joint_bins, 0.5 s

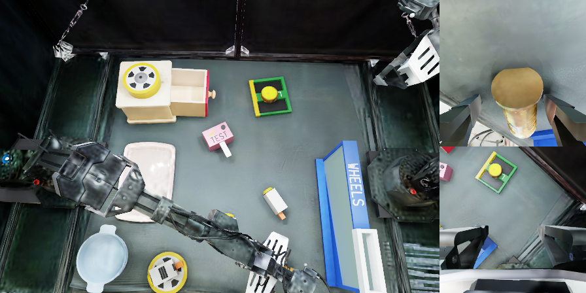R joints -48 -39 23 1 80 -1, 168 -302 304, 31 29 -90, 70 -72 0, 64. L joints -21 45 -22 -2 37 4, -238 -115 11, -21 -44 -87, 90 -43 0, 64. Camera -201 28 784, 36 2 -93, 4 -100 -1

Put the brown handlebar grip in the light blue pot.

128 128 128 128 128 128 255 129 125 127 128 135 128 255
